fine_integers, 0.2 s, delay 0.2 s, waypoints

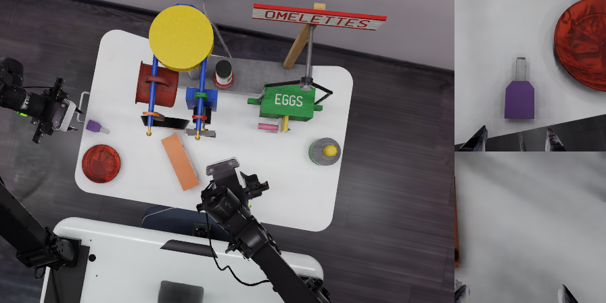R 238 -70 106, 48 22 -85, 45 -89 3, 62. L 328 355 48, -13 -62 -77, -98 20 1, 43. Camera 262 -67 999, 5 1 -100, 16 -99 0
23824,-7001,10639,-28425,-6936,-8165,6178,32765,35482,4833,16066,-19690,5736,4290

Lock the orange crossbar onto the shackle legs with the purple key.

23216,3031,6639,-27517,-7301,-9146,6216,32755,35506,4805,16092,-19714,5743,4181
